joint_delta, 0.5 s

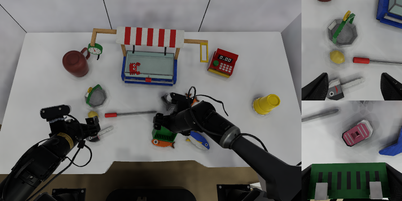R joints 37 96 -64 16 50 38, 252 -58 74, 4 32 -95, -16 -93 -32, 78. L joints -33 61 -45 19 47 -52, 256 204 160, 56 -12 -82, 11 -97 21, 64. Camera 127 2 757, 31 -1 -95, -2 -100 0

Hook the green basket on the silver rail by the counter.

R401547470583588472494 L303648424651563360526
